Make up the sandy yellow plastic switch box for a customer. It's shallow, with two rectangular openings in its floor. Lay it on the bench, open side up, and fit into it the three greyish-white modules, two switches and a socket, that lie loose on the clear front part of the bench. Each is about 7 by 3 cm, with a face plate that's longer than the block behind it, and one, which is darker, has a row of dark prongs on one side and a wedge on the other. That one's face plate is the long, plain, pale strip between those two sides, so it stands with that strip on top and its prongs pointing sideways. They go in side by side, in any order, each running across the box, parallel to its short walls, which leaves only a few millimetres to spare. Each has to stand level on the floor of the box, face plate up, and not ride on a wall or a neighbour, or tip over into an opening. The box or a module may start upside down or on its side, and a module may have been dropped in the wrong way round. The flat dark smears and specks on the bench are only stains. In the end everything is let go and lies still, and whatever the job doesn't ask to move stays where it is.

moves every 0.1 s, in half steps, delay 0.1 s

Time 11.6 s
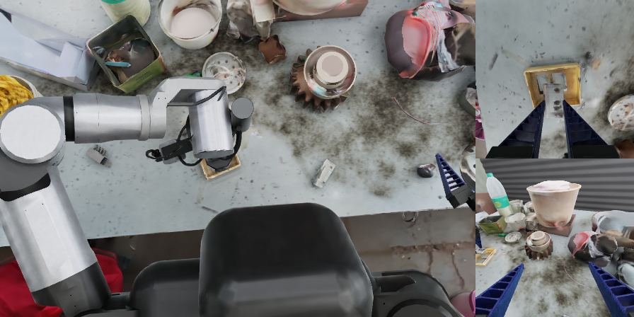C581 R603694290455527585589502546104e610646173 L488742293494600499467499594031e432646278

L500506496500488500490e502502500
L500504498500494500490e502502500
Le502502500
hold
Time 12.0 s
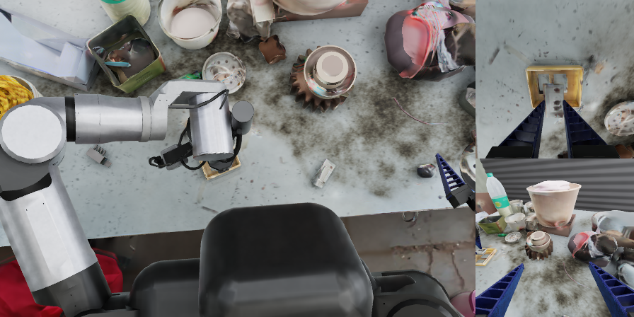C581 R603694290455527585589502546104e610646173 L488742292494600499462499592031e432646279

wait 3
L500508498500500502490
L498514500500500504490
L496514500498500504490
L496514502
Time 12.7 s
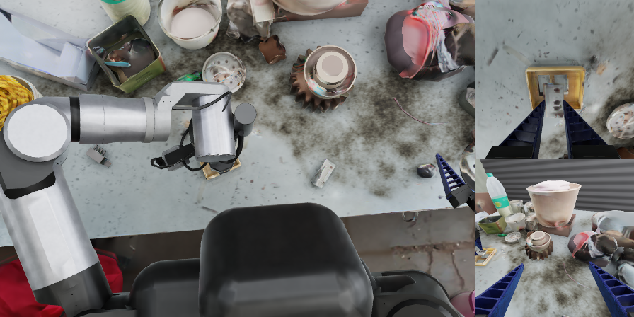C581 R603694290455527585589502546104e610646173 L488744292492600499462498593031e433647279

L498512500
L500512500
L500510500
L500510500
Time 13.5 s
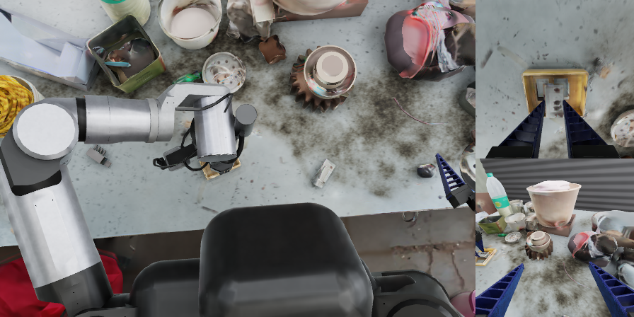C581 R603694290455527585589502546104e610646173 L488748292492600498462499593031e434649279

L500506500e498516500
L500506500e496518500
L502506500
L500506502
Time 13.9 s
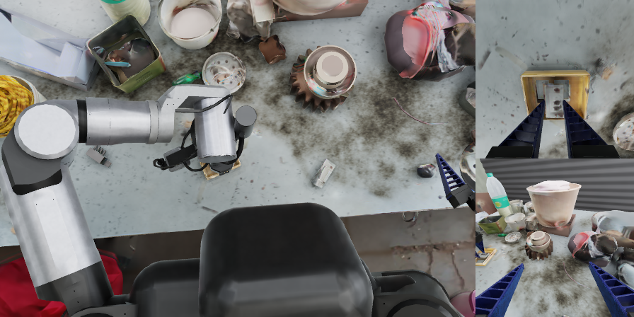C581 R603694290455527585589502546104e610646173 L488750292492600498462499593031e433652279

L500506502
L500506500
L500506500
L500504500e492522497
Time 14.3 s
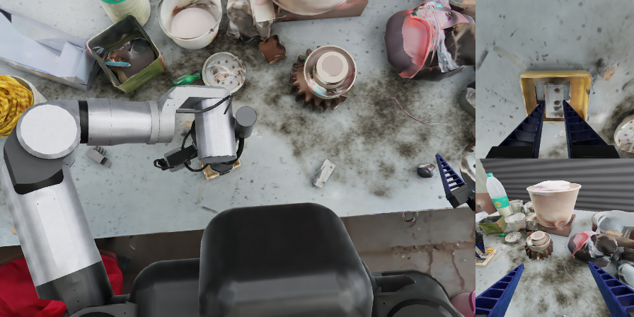C581 R603694290455527585589502546104e610646173 L488751292492600498462499593031e433653280

Le494520498
hold
hold
hold
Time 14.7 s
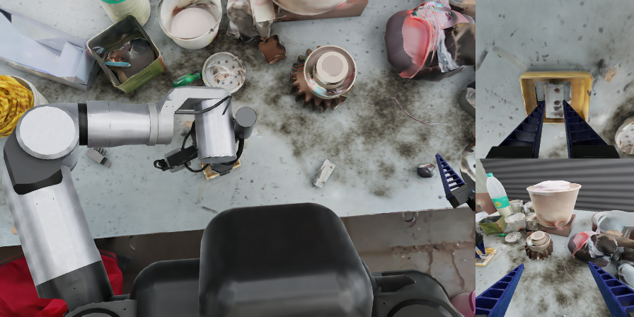C581 R603694290455527585589502546104e610646173 L488751292492600498462499592031e433655279

hold
hold
L500500500500500500514
L500500500500500500507
L500500500500500500505
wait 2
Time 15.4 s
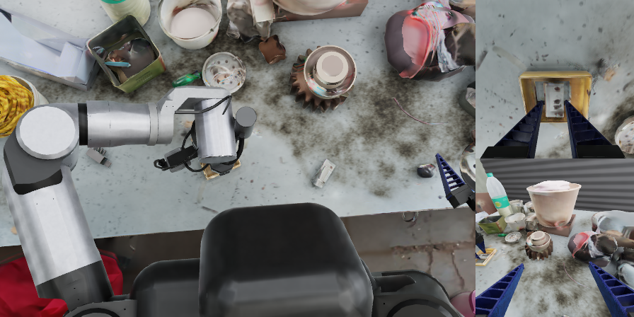C581 R603694290455527585589502546104e610646173 L488751292492600498462499592038e433655279

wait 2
L500488500
L500476500
L500468502
L500468502
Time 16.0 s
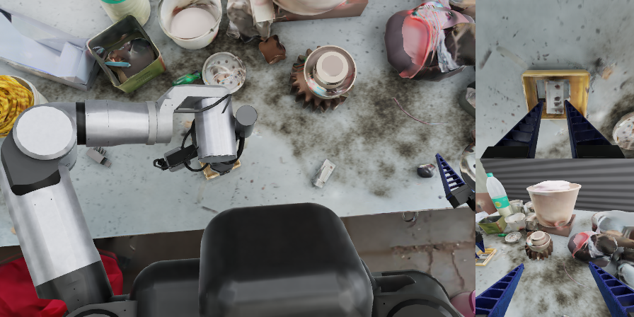C581 R603694290455527585589502546104e610646173 L488748292491600498462499593038e432653279

L500470502
L500470500
L500474500
L500474500
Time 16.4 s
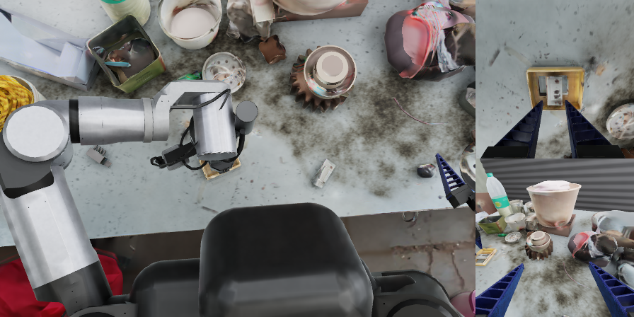C581 R603694290455527585589502546104e610646173 L488743292492600498462499593038e432650279

L498470500
L498468502
L500470502
L500470502
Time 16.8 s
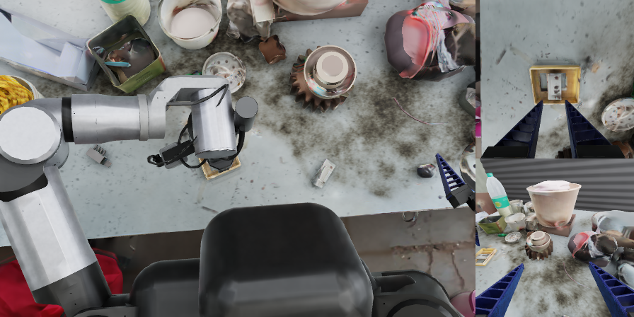C581 R603694290455527585589502546104e610646173 L488736292491600498462499593038e431647278

L500468500
L500472502
L500486502
L498496500
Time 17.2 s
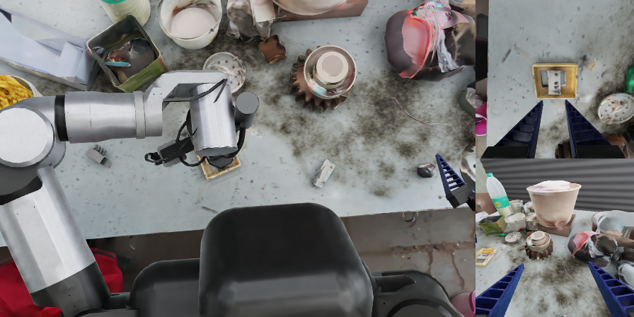C581 R603694290455527585589502546104e610646173 L488732292492600498462499593038e430644278

Le502490498
Le502490498
hold
hold
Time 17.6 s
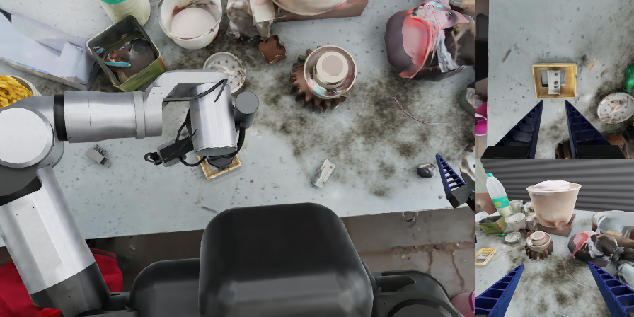C581 R603694290455527585589502546104e610646173 L488731292492600498462499593038e430643278

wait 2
L492502499498494502500e498496498
L470512496492480503500e490492495
L440524492485460507500e477488490
L412530490481438509500e465482484
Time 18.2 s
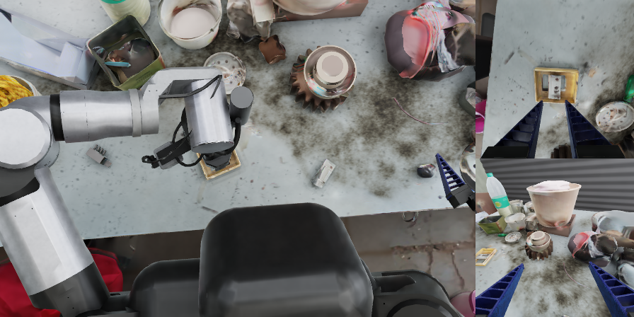C581 R603694290455527585589502546104e610646173 L482734290490599490449503586038e427641276

L396532489479420511500e457478477
L384530490479406513500e452476473
L380528492481396513500e448476466
L378522500483386511500e447474460
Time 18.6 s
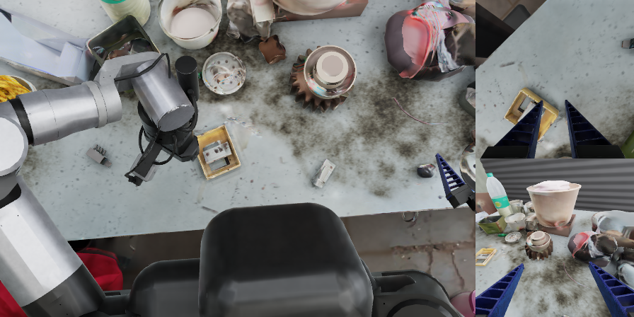C581 R603694290455527585589502546104e610646173 L463739287495596472410508543038e420638272

L377518506487382509500e447476456
L377516514493384510500e447480454
L381514516495390510500e453484455
L389510517497402510500e461488457
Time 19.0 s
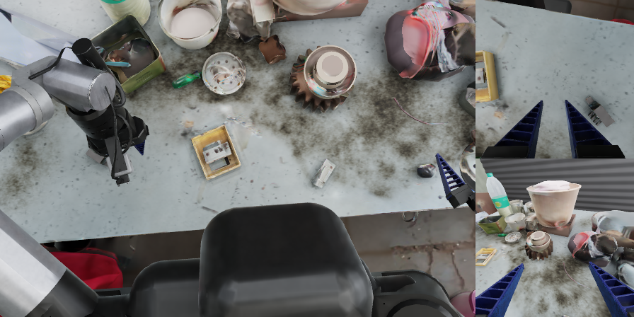C581 R603694290455527585589502546104e610646173 L437743289520593469413502451038e408633262

L401508513499418508500e466490462
L423506509502438506500e476492470
L449504507502464504500e487494483
L480500505502486502500e494498494
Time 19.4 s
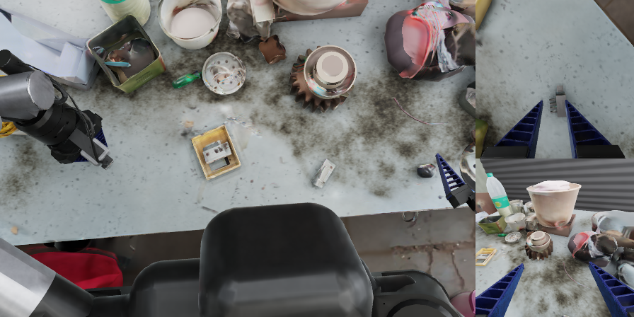C581 R603694290455527585589502546104e610646173 L421744290528594480443499418038e403632256

L494500504
hold
hold
hold
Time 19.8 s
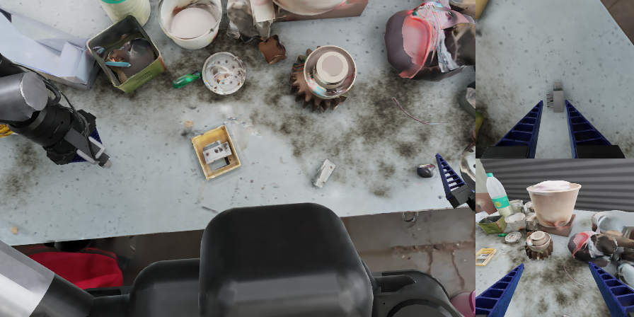C581 R603694290455527585589502546104e610647173 L420744291527594481445499417038e402631256

R496502500e502502500
R486506503500496502500e504510504
R470512504502490504500e509522509
R451514507504484506500e515532513
R437520508503478508500e519540519
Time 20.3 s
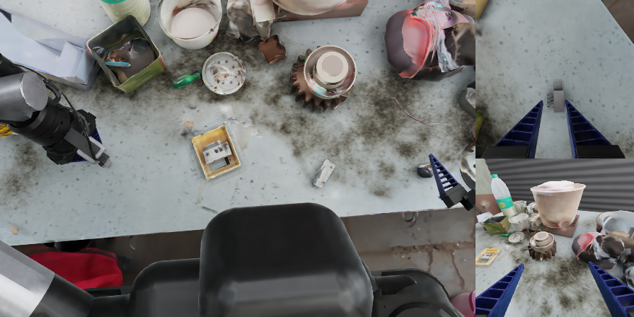C581 R597696290449525583586503551104e612651174 L420744291527594481444499417038e402631256

R421522509503474510500e522548526
R409524508503470508500e524554532
R396524503505464508500e525558540
R382522498507460509500e525562548
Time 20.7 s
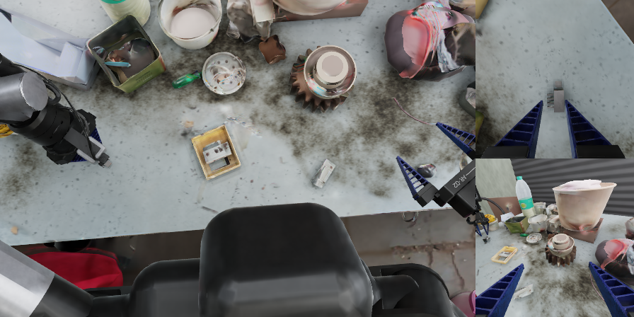C581 R582700291434520573575507566104e616660179 L420744291527594481444499417038e402631256

R376524494508456507500e524562558
R371522485508452505500e524562568
R371522475508448501500e521558576
R374524464508446497500e519552581
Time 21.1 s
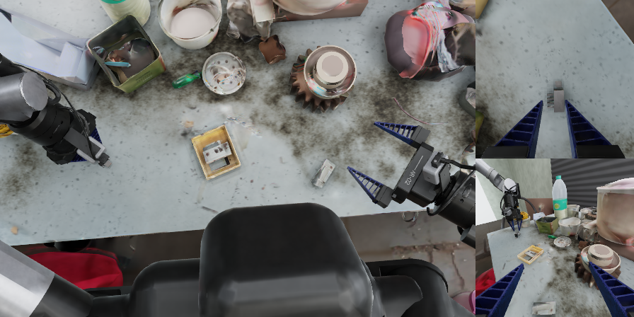C581 R556706289414514548549505587104e620672191 L420744291527594481444499417038e402631256

R381526456509444493500e516546589
R391530447511442487500e512538595
R406536442513440483500e509530601
R422542439515442479500e505520603
